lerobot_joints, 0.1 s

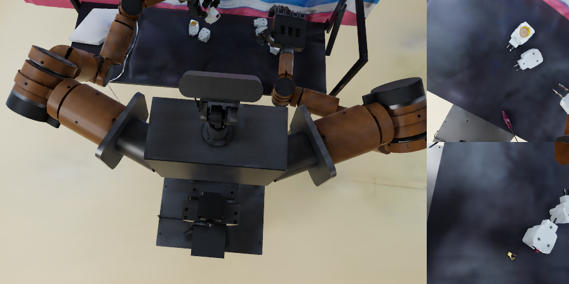R joints 118 -98 39 68 -78 -76 -75, 514 -175 158, 22 37 -90, -80 60 5, 95, tips -95 -63 158, -135 -162 151, -111 -183 149, -37 -90 43, -19 -109 35. L joints -114 -80 -97 84 -76 -42 -130, 545 84 223, -28 -26 -92, 93 -32 -19, 33, tips -96 77 146, -102 122 148, -66 125 145, -36 90 44, -19 109 34. Camera -296 -2 1281, 27 1 -96, 8 -100 1
{"right_j1.pos": 117.8, "right_j2.pos": -97.7, "right_j3.pos": 39.4, "right_j4.pos": 68.0, "right_j5.pos": -78.0, "right_j6.pos": -75.6, "right_j7.pos": -75.1, "right_grip.pos": 63, "right_thumb_x.pos": -94.7, "right_thumb_y.pos": -62.5, "right_thumb_z.pos": 158.0, "right_index_x.pos": -134.7, "right_index_y.pos": -161.6, "right_index_z.pos": 151.4, "right_middle_x.pos": -111.4, "right_middle_y.pos": -183.3, "right_middle_z.pos": 149.0, "right_ring_x.pos": -37.1, "right_ring_y.pos": -90.3, "right_ring_z.pos": 43.0, "right_little_x.pos": -18.9, "right_little_y.pos": -109.1, "right_little_z.pos": 35.4, "left_j1.pos": -113.6, "left_j2.pos": -79.9, "left_j3.pos": -96.6, "left_j4.pos": 83.7, "left_j5.pos": -76.0, "left_j6.pos": -41.7, "left_j7.pos": -130.0, "left_grip.pos": 22, "left_thumb_x.pos": -96.2, "left_thumb_y.pos": 76.7, "left_thumb_z.pos": 146.4, "left_index_x.pos": -102.2, "left_index_y.pos": 122.4, "left_index_z.pos": 147.8, "left_middle_x.pos": -66.4, "left_middle_y.pos": 124.6, "left_middle_z.pos": 144.9, "left_ring_x.pos": -36.4, "left_ring_y.pos": 90.3, "left_ring_z.pos": 43.8, "left_little_x.pos": -18.7, "left_little_y.pos": 109.5, "left_little_z.pos": 34.5}

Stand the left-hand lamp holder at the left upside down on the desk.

{"right_j1.pos": 119.8, "right_j2.pos": -97.2, "right_j3.pos": 36.3, "right_j4.pos": 68.5, "right_j5.pos": -74.1, "right_j6.pos": -79.1, "right_j7.pos": -72.1, "right_grip.pos": 57, "right_thumb_x.pos": -94.7, "right_thumb_y.pos": -64.0, "right_thumb_z.pos": 157.0, "right_index_x.pos": -128.8, "right_index_y.pos": -155.2, "right_index_z.pos": 153.1, "right_middle_x.pos": -105.2, "right_middle_y.pos": -176.1, "right_middle_z.pos": 151.0, "right_ring_x.pos": -37.1, "right_ring_y.pos": -90.2, "right_ring_z.pos": 43.0, "right_little_x.pos": -19.2, "right_little_y.pos": -109.3, "right_little_z.pos": 34.9, "left_j1.pos": -112.4, "left_j2.pos": -82.1, "left_j3.pos": -97.6, "left_j4.pos": 85.9, "left_j5.pos": -71.3, "left_j6.pos": -40.2, "left_j7.pos": -136.5, "left_grip.pos": 21, "left_thumb_x.pos": -96.2, "left_thumb_y.pos": 76.4, "left_thumb_z.pos": 146.7, "left_index_x.pos": -102.2, "left_index_y.pos": 122.4, "left_index_z.pos": 147.8, "left_middle_x.pos": -66.5, "left_middle_y.pos": 124.6, "left_middle_z.pos": 144.9, "left_ring_x.pos": -36.6, "left_ring_y.pos": 90.5, "left_ring_z.pos": 43.3, "left_little_x.pos": -18.9, "left_little_y.pos": 109.6, "left_little_z.pos": 34.1}
